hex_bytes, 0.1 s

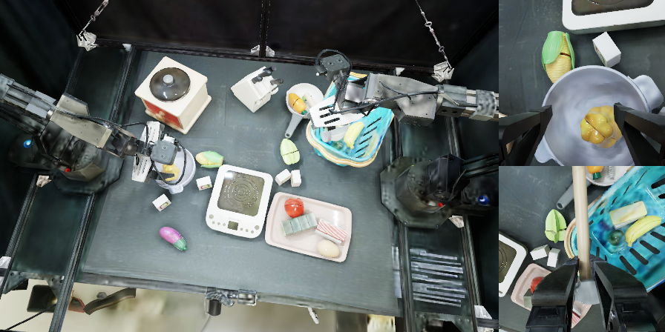R 200 679 374, -11 96 26, 94 2 33, 10. L -189 804 320, 54 84 6, -21 20 -96, 61. Camera 877, 2 93 36, 100 -2 0

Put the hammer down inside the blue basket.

7E48B17FB7D57D88D1F42800800800800800800000
